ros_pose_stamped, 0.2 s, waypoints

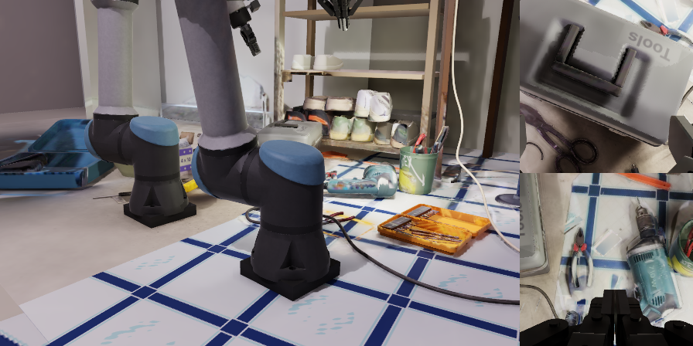R 460 -1 495, 47 15 -87, 31 -95 0, 1. L 547 427 417, 32 -32 -89, -62 -78 6, 85. Camera -586 -743 414, 68 69 -26, 71 -70 0
right_pose: {position: {x: 0.4604, y: -0.0007, z: 0.4954}, orientation: {x: -0.955, y: -0.151, z: -0.253, w: 0.040}}
right_gripper: {position: 0.0013}
left_pose: {position: {x: 0.5467, y: 0.4273, z: 0.4172}, orientation: {x: 0.920, y: -0.315, z: 0.209, w: 0.104}}
left_gripper: {position: 0.0848}

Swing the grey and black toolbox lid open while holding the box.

right_pose: {position: {x: 0.4604, y: -0.0007, z: 0.4955}, orientation: {x: -0.955, y: -0.151, z: -0.254, w: 0.041}}
right_gripper: {position: 0.0000}
left_pose: {position: {x: 0.6183, y: 0.4484, z: 0.3101}, orientation: {x: 0.877, y: -0.371, z: 0.256, w: 0.165}}
